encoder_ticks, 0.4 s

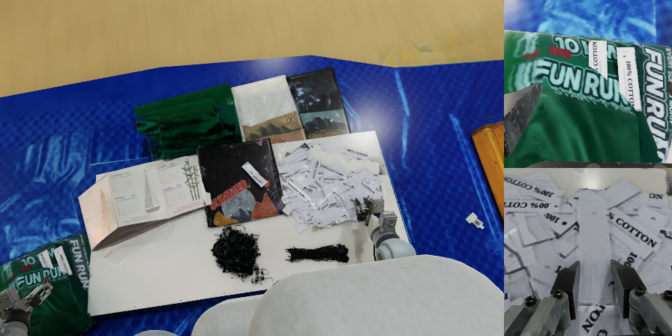R joints -93 61 25 88 33 -7 8, 349 -373 59, 73 -7 -68, -9 -100 0, 29. L joints 102 -61 -79 -75 -28 22 29, 204 730 165, 64 28 -72, 40 -92 0, 101. Camera 103 66 1190, 35 -5 -94, -14 -99 0
989,2744,2331,3054,2419,1973,2134,29,3211,1350,1153,1190,1730,2294,2383,101

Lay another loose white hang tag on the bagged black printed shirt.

977,2739,2339,3076,2424,1962,2139,24,3211,1350,1153,1190,1730,2294,2383,101
